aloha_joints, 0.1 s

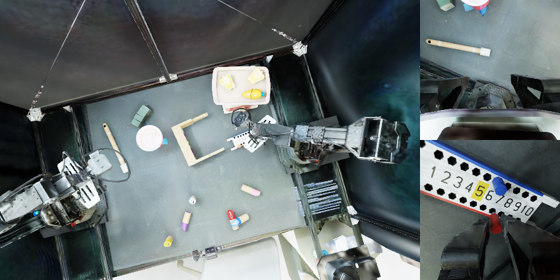R joints -27 -13 56 -3 50 29, 90 -302 40, 2 -8 -100, 60 -79 8, 8. L joints 19 -32 26 2 89 -4, 77 279 253, 5 -9 -99, -92 -39 -1, 60. Camera 41 -83 1002, 9 -3 -100, -25 -97 0
[0.331, -0.558, 0.461, 0.028, 1.555, -0.077, 1.00, -0.465, -0.231, 0.981, -0.054, 0.875, 0.511, 0.14]

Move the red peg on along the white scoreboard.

[0.331, -0.558, 0.461, 0.028, 1.555, -0.077, 1.00, -0.465, -0.223, 0.986, -0.057, 0.866, 0.513, 0.00]
